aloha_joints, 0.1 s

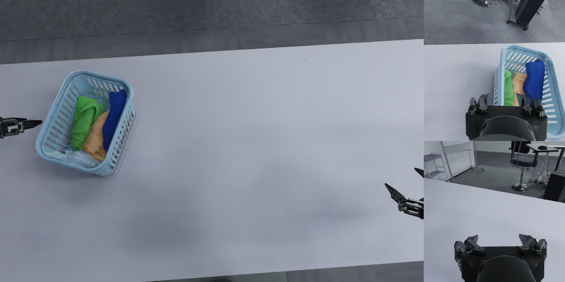R joints 84 -74 -86 117 4 -29 -78, 303 -449 181, 77 30 -57, 38 -93 2, 89. L joints 114 18 -52 -70 -91 29 45, 510 485 193, 43 -48 -77, -30 -88 37, 61. Camera 146 36 1025, 32 -2 -95, -6 -100 0
[1.995, 0.313, -0.916, -1.219, -1.594, 0.506, 0.792, 0.68, 1.462, -1.297, -1.497, 2.043, 0.077, -0.509, -1.360, 1.00]

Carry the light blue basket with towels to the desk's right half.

[2.033, 0.330, -0.927, -1.214, -1.625, 0.481, 0.777, 0.67, 1.462, -1.297, -1.497, 2.043, 0.077, -0.509, -1.360, 1.00]
